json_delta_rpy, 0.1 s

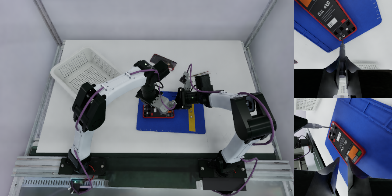R 282 -95 49, 19 80 -57, 35 -59 -73, 23. L 289 38 103, -7 -9 -99, -79 62 -1, 14. Camera -157 15 946, 48 1 -88, 2 -100 -1

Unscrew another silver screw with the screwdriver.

{"right": {"position": {"x": 0.5, "y": -0.1, "z": -0.9}, "rotation": {"roll": 0.0, "pitch": 0.2, "yaw": 0.0}}, "left": {"grip": 0.00}}
